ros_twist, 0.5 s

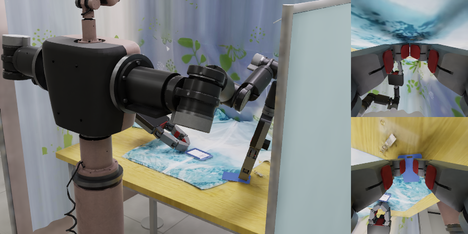R 464 -277 15, -8 26 -96, -94 -33 -1, 26. L 535 37 19, 15 -85 -50, 98 18 -1, 3. Camera -843 -989 752, 74 59 -33, 62 -78 0

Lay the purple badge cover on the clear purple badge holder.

right_twist: {linear: {x: -0.005, y: -0.013, z: 0.000}, angular: {x: 0.00, y: -0.01, z: 0.06}}
right_gripper: {position: 0.026}
left_twist: {linear: {x: 0.000, y: 0.000, z: 0.000}, angular: {x: 0.00, y: 0.00, z: 0.00}}
left_gripper: {position: 0.003}
